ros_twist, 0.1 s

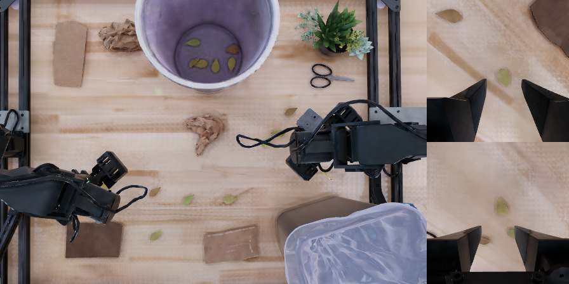R 6 -258 68, 9 11 -99, -72 69 1, 43. L -102 233 50, -10 -9 -99, -66 75 0, 43. Camera -12 -25 856, 2 -1 -100, -1 -100 1

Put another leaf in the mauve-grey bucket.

right_twist: {linear: {x: 0.000, y: 0.000, z: 0.000}, angular: {x: 0.00, y: 0.00, z: 0.00}}
right_gripper: {position: 0.044}
left_twist: {linear: {x: 0.003, y: -0.005, z: 0.004}, angular: {x: 0.00, y: 0.00, z: 0.00}}
left_gripper: {position: 0.043}
